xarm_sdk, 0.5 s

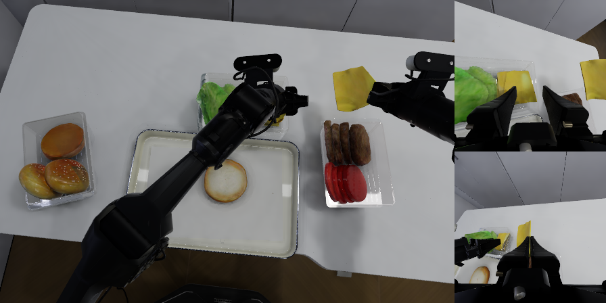R 510 -246 185, 67 34 -66, 19 -94 -29, 1. L 510 -64 102, 52 -29 -80, -2 -94 33, 51. Camera 156 11 759, 33 3 -95, 11 -99 1
right.set_servo_cartesian([509.6, -245.5, 185.0, -156.4, -44.0, -5.6])
right.set_gripper_position(11)
left.set_servo_cartesian([509.6, -64.3, 102.1, 157.8, -30.0, 10.5])
left.set_gripper_position(432)

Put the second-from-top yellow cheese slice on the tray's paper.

right.set_servo_cartesian([509.7, -245.6, 184.9, -156.5, -44.0, -5.6])
right.set_gripper_position(1)
left.set_servo_cartesian([499.8, -70.4, 92.5, 157.6, -28.1, 9.2])
left.set_gripper_position(426)
